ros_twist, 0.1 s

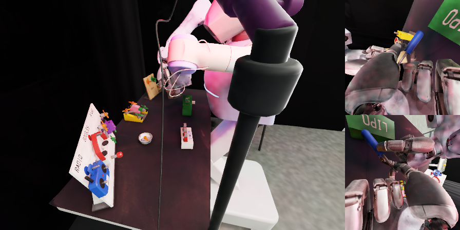R 406 -140 179, -57 35 -74, -67 32 67, 3, tips -44 -84 193, -43 -94 193, -28 -75 101, -8 -76 93, 11 -84 84. L 363 -168 153, -14 -90 -41, 37 34 -87, 20, tips -46 81 193, -45 110 193, -28 79 96, -7 80 91, 13 87 82. Camera 236 816 597, 12 -82 -55, -99 -15 0

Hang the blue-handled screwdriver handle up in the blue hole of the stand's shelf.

right_twist: {linear: {x: 0.000, y: 0.000, z: 0.000}, angular: {x: 0.00, y: 0.00, z: 0.00}}
right_gripper: {position: 0.000}
right_thumb: {thumb_x: 0.000, thumb_y: 0.000, thumb_z: 0.000}
right_index: {index_x: 0.000, index_y: 0.000, index_z: 0.000}
right_middle: {middle_x: 0.000, middle_y: 0.000, middle_z: 0.000}
right_ring: {ring_x: 0.000, ring_y: 0.000, ring_z: 0.000}
right_little: {little_x: 0.000, little_y: 0.000, little_z: 0.000}
left_twist: {linear: {x: 0.000, y: 0.000, z: 0.000}, angular: {x: 0.00, y: 0.00, z: 0.00}}
left_gripper: {position: 0.010}
left_thumb: {thumb_x: 0.000, thumb_y: 0.000, thumb_z: 0.000}
left_index: {index_x: 0.000, index_y: 0.000, index_z: 0.000}
left_middle: {middle_x: 0.000, middle_y: 0.000, middle_z: 0.000}
left_ring: {ring_x: 0.000, ring_y: 0.000, ring_z: 0.000}
left_little: {little_x: 0.000, little_y: 0.000, little_z: 0.000}
